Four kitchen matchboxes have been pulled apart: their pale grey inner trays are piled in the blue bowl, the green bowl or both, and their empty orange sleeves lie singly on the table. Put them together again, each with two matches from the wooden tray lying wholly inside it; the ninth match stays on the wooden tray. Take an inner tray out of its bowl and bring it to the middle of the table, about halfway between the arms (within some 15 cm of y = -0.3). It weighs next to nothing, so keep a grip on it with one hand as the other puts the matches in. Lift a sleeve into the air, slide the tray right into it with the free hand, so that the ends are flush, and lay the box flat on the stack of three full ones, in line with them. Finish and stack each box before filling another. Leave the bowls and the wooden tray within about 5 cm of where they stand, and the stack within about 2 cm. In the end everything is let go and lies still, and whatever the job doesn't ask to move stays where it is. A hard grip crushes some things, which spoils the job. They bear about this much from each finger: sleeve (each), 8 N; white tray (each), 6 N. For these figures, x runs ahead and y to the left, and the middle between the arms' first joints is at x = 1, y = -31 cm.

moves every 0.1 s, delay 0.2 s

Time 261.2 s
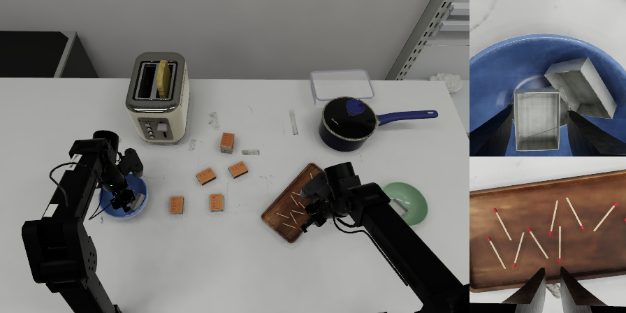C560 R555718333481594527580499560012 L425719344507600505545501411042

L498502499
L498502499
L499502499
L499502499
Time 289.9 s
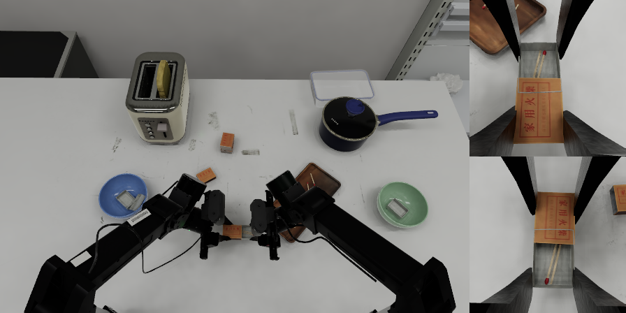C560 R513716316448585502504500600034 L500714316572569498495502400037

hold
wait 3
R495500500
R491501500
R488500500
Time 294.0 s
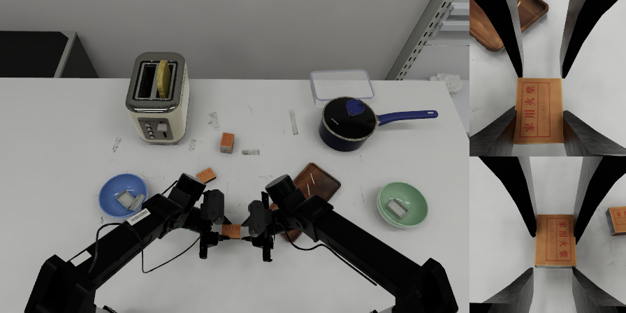C560 R508716316437578504507500600032 L499715317572570498496502400037

R526486502500503498500 L489492517500487500500
R548485505499508494500 L489493536500475501500
R561490506498512491500 L491498551500466502500
R570497508497514489514 L494499560500460502500
R571500508497514489514 L494497563501458502500
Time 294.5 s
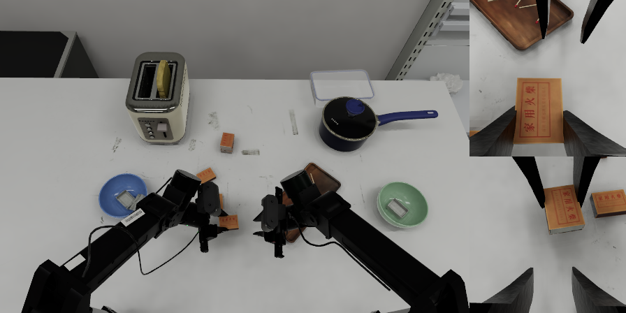C560 R518711319440579510515499599032 L498712324571569511514502401037

R571503507495514489509 L494497564501458501500
R571503506495513489500 L494497563501458501500
R570501506495513489500 L493497562501458501500
R570500507495513490500 L492496561501458501500
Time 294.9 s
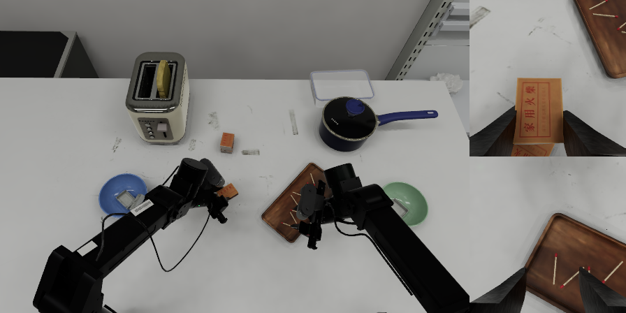C560 R545710325453587518534499594045 L497712345556571542558502419037

R569500507494513491500 L491497557501460501500
R569501506493513491500 L489499552500462501500
R568501505492513491500 L489501539500470502500
R567501505492513491500 L489501529500476502500
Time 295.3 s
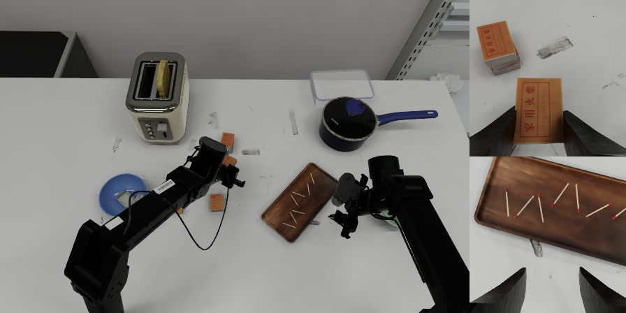C560 R571709330468592522552498586045 L498711367531571564589503454037

R567501505491513492500 L491501515500486502500
R566501505491514493500 L492501507501492502500
R561501504491513494500 L493501503501496503500
R556501503491512495500 L494501503501497503500
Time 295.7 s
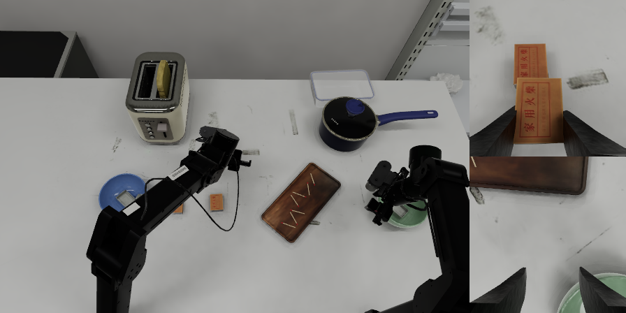C560 R597709335483597519567497574045 L497711376516571568597503475037

R541505500492508497500 L494501503501497502500
R528509497493506498500 L494501503501497502500
R511507495495502500500 L495500503501498502500
R503503495497500501500 L497500502
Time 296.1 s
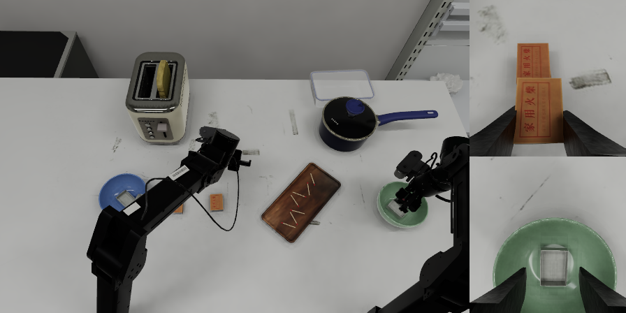C560 R617710339492599515577497564045 L496711376514571569597503477037

R499501495 L498500501
R498501495
R498501494
R498501494
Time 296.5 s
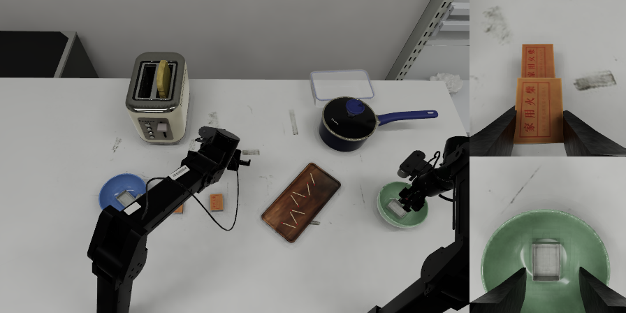C560 R620711339493599513578497563045 L496711376512571569597505478037

R498501496
R498501498
R499501499
hold
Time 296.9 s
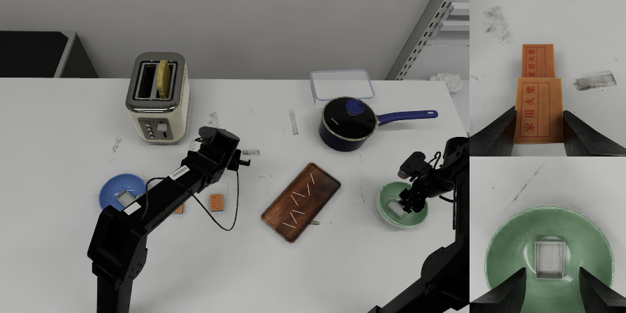C560 R620711338493599512578499563045 L496711376512571569597505478037

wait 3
R500510498501500501500 L502500511
R501520497502500502500 L504501522500499500500
R503527498504500503500 L505503531500498500500
R504528501506500503500 L505506533
R503524502505500502500 L504510524
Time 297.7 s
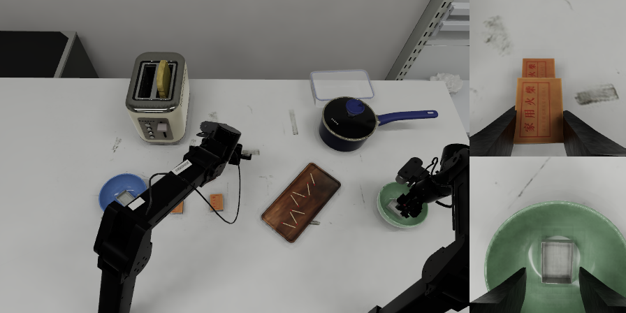C560 R619717336489599510578502563045 L497711382511570570598505480037

R502518503504500500500 L502514514498500500500
R501508504503499499500 L503511504
R501502503 L503506501
R501499503 L503503499
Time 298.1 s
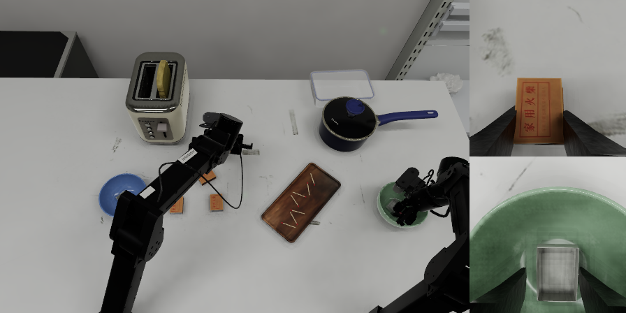C560 R619726335486598514578502563045 L497714391509571570598505482037

R500499502 L503504499
R500499501501500500486 L503504500
R500499501501500500486 L502504500
R500499501501500500491 L502504499
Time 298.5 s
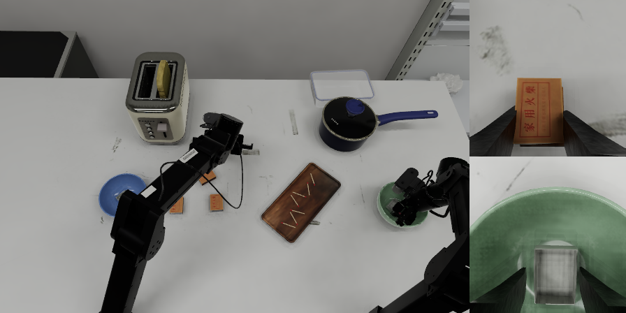C560 R619726336486598515578501563043 L498715391509571570598505482037

L502503499
L502503499
L502503499
L502503499500501500514
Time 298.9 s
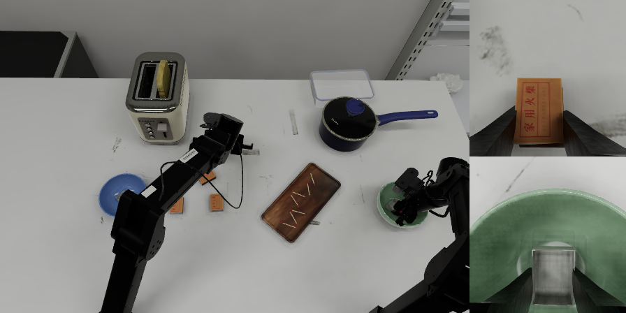C560 R619726336486598515577501563033 L498715391510571570598505482037

L501502499500500500514
L501501500500500500509
hold
hold
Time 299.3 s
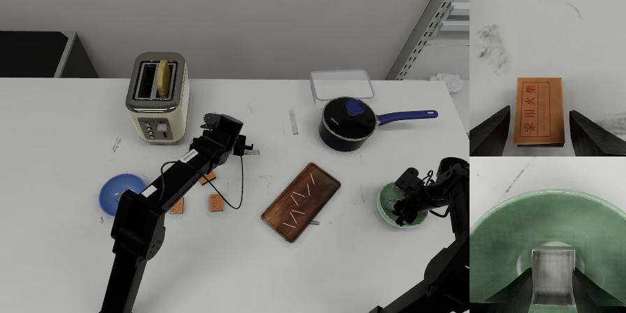C560 R619726336486598516577501563033 L498716391510571570598504481049

hold
R502485500
R504470501
R493454498500497500500 L498492486501505500500
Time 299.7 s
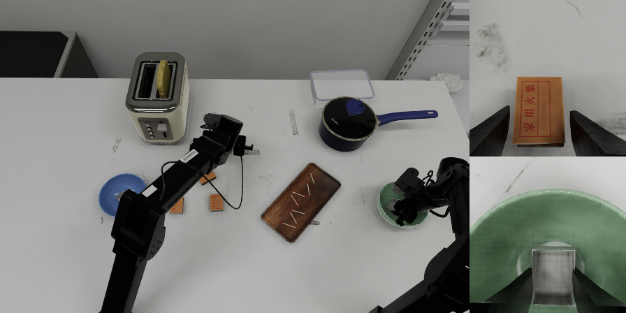C560 R620725336486598516577501563033 L498716391510571570598504481049

R479449494499494500500 L496485473501509500500
R455462488498490500500 L496485453503522499500
R440478485497488500500 L497491440506533498500
R434493483497487499500 L499501432506541497500
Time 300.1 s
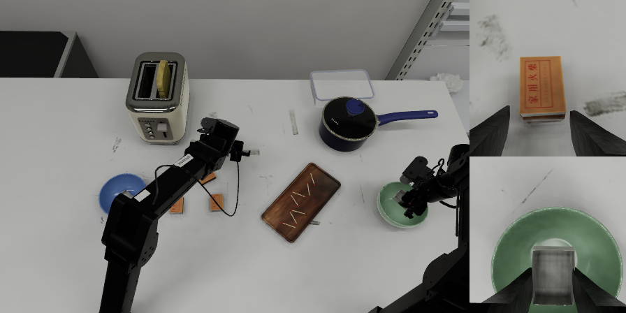C560 R616709336487598517574498567033 L496714383515571568596505474049

R435499484497488499500 L498503433507542496500
R436504485498488498500 L499503433507542495500
R437506486499489498500 L499504431506543495500
R438508487500489497500 L499505429505543495500
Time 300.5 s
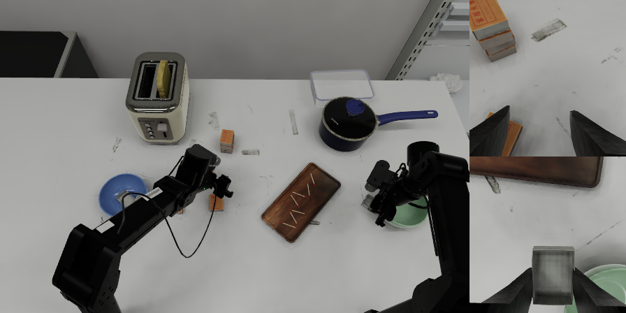C560 R590706330484598511560501580033 L493715357548567556575502434049

R438508488500489497500 L498506427505543494500
R437510489500489498500 L497507429504541494500
R437510489500490498500 L496507432502538494500
R437511489500490498500 L497505446501530495500
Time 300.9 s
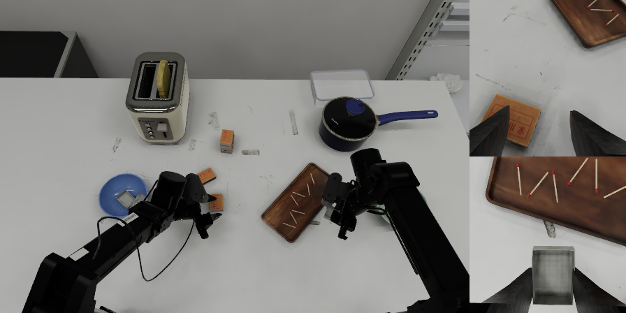C560 R565708324484598507545501590033 L491718332574561527533502406049

R437512489500490497500 L497503457501524496500
R437512489501490498500 L498501475501514497500
R437511491502489498500 L499499486500506498500
R436511491502489498500 L500498494
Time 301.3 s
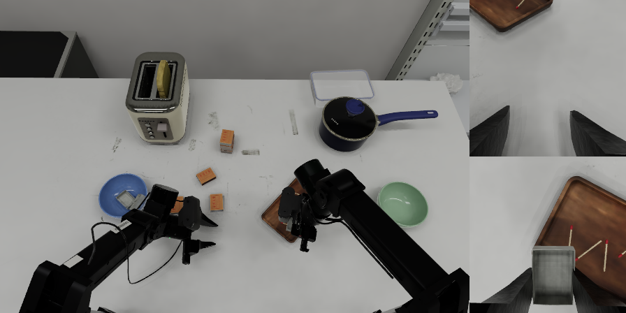C560 R540713318485599503529501596033 L490720315582557501500502400049

R436512491501489498500 L500498495
R441515492501490498500 L500498495
R448519493502491498500 L500498495
R467523497502495499500 L501499496
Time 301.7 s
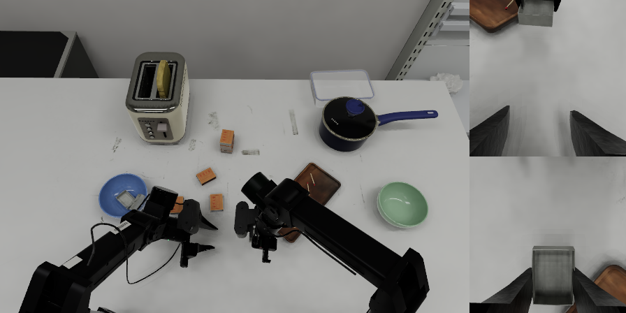C560 R516717314486599501512501599033 L489720314582557499497503400049

R483525500 L500500497
R495517504
R498509503
R499502503
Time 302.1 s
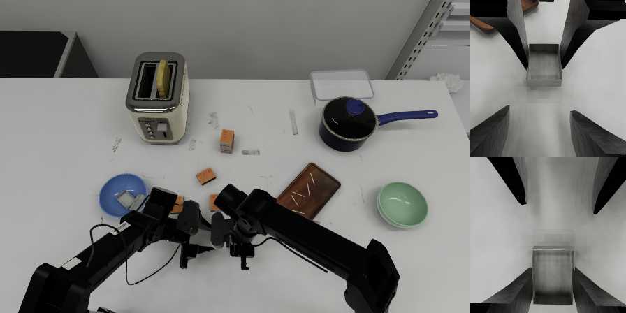C560 R505725312486599501505500600033 L490720313583556498497502400049

R500502502
R500502502
R500502502
R500502501
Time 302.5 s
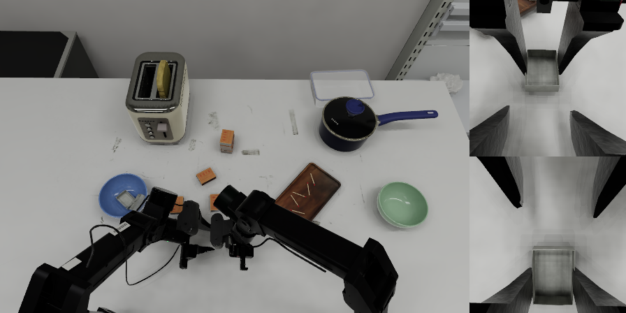C560 R505726312486599501506500600033 L490720312583556498497502400049

hold
hold
hold
hold
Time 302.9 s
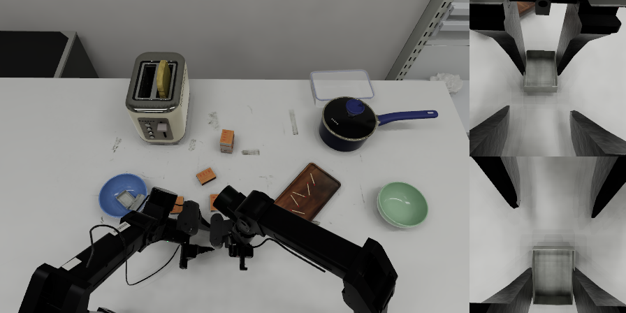C560 R505726312487599502506499600033 L490720312583556498497502400049

R500503500
R500507500
R500506500
R500502500
R500500500500499500521
R500500500500499500521
